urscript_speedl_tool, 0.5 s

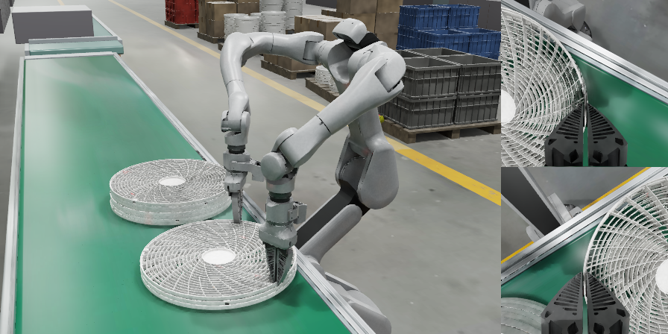R -43 817 1730, 0 100 0, -21 0 -98, 6. L 75 819 1357, -1 100 1, 74 1 -67, 6. Camera 873, 0 34 94, 100 0 0

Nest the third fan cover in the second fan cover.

speedl(in_tool([-0.001, 0.000, 0.000, 0.00, 0.00, 0.00]), a=5) # right
rq_move(255) # right
speedl(in_tool([-0.001, 0.000, 0.000, 0.00, 0.00, 0.00]), a=5) # left
rq_move(255) # left
